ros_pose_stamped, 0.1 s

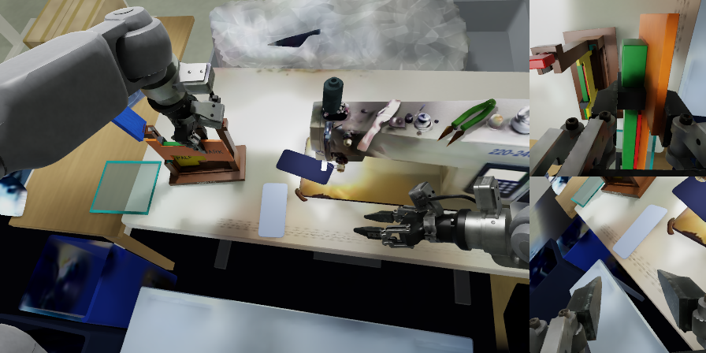R 397 -70 158, 20 85 -50, 73 -46 -50, 51. L 537 265 244, 6 -1 -100, -100 3 -6, 25. Camera 154 -2 870, 44 18 -88, 8 -98 -16
right_pose: {position: {x: 0.3975, y: -0.0700, z: 0.1583}, orientation: {x: -0.808, y: -0.310, z: -0.282, w: 0.415}}
right_gripper: {position: 0.0507}
left_pose: {position: {x: 0.5367, y: 0.2652, z: 0.2444}, orientation: {x: -0.695, y: 0.718, z: -0.024, w: 0.017}}
left_gripper: {position: 0.0250}

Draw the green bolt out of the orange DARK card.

right_pose: {position: {x: 0.4032, y: -0.0625, z: 0.1570}, orientation: {x: -0.809, y: -0.280, z: -0.258, w: 0.449}}
right_gripper: {position: 0.0495}
left_pose: {position: {x: 0.5156, y: 0.2346, z: 0.2275}, orientation: {x: -0.663, y: 0.747, z: -0.038, w: 0.022}}
left_gripper: {position: 0.0000}
